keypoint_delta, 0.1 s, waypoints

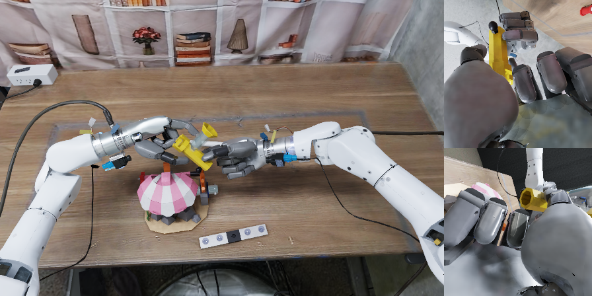R -45 653 419, -81 -22 -55, 43 -85 -31, 26, tips -47 -146 232, -46 -182 233, -14 -138 140, 5 -143 133, 21 -150 124. L -73 640 430, 79 39 -47, 51 0 86, 41, tips -69 143 222, -68 193 222, -32 150 130, -10 154 129, 2 168 110. Camera 875, 0 82 57, 100 0 0

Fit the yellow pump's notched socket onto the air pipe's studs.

R500500500504493497496509502t500501500i500500500r500500500 L492496505502501504497501496t500501500i500499500m500500500
